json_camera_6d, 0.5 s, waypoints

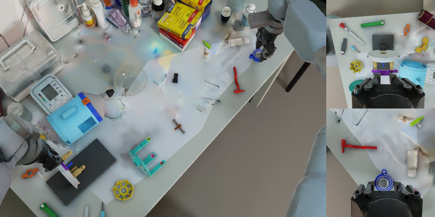R 335 -188 1394, -3 38 93, -17 -92 37, 46. L -276 132 1054, 13 23 96, -68 -68 26, 22. Camera 1280, 0 -35 -94
{"right": {"position": [0.335, -0.188, 1.394], "rotation": [-0.986, 0.142, -0.090, -0.165, -0.916, 0.366], "gripper": 0.046}, "left": {"position": [-0.276, 0.132, 1.054], "rotation": [-0.720, 0.690, -0.073, -0.682, -0.685, 0.255], "gripper": 0.022}}

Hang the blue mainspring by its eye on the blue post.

{"right": {"position": [0.214, -0.136, 1.314], "rotation": [-0.845, 0.128, -0.519, -0.386, -0.817, 0.428], "gripper": 0.000}, "left": {"position": [-0.276, 0.132, 1.054], "rotation": [-0.721, 0.690, -0.071, -0.682, -0.686, 0.255], "gripper": 0.000}}
